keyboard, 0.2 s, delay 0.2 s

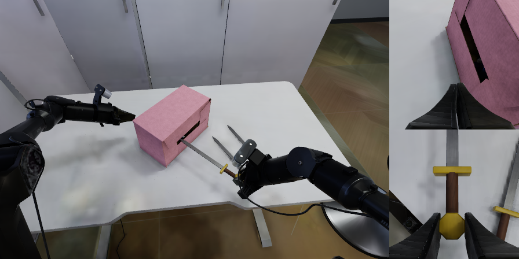R 129 525 270, -40 86 32, 64 1 77, 22. L -225 502 494, 74 55 39, 61 -29 -74, 0. Camera 607, 0 76 65, 100 0 0

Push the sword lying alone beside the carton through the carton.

R> a16 r1 w13 x22
